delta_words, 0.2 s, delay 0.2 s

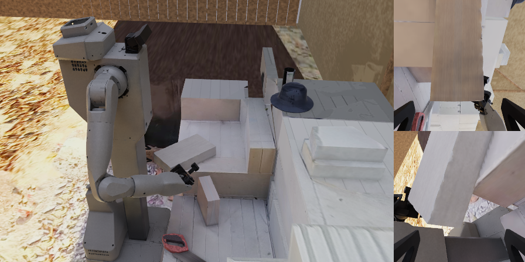R -90 1334 1511, -15 47 87, 62 73 -29, 90. L -304 1385 1755, 96 -2 -28, -1 -100 4, 90. Camera 1608, 0 56 83, 100 0 0

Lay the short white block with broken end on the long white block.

R right 49 up 35 near 11 tipnear 15 ccw 19 tipright 13 L right 3 away 7 ccw 1 tipright 1 open 1
